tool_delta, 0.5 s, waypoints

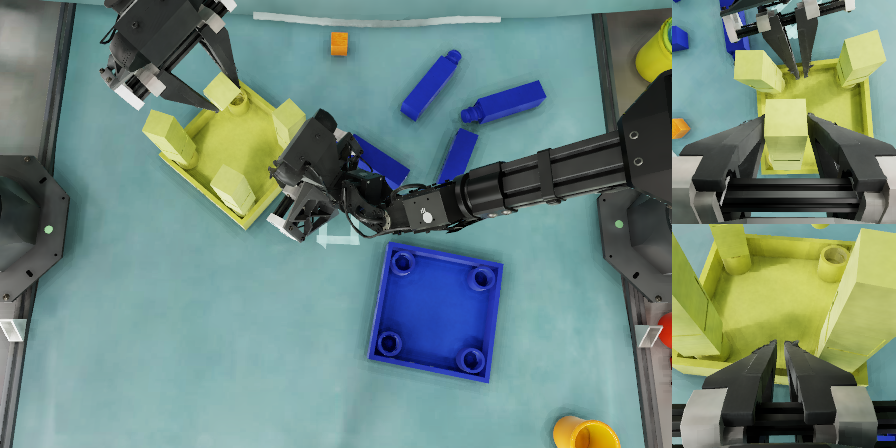R -72 629 214, -70 55 45, 54 0 84, 4. L -130 501 268, 48 83 -28, -68 16 -72, 30. Camera 668, 1 98 21, 100 -1 0

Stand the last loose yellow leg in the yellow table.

R491504502499498499500 L475471505502512477486
